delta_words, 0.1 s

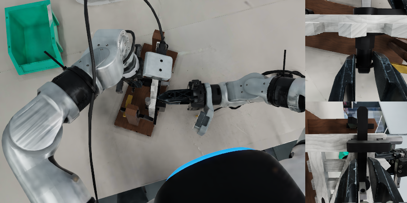R 22 575 176, -100 1 -6, -1 -100 0, 12. L -34 572 218, 21 98 1, -11 3 -99, 18. Camera 675, 0 96 28, 100 0 0

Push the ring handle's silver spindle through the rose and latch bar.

R left 1 tipaway 0 open 14 L right 1 tipaway 0 open 14
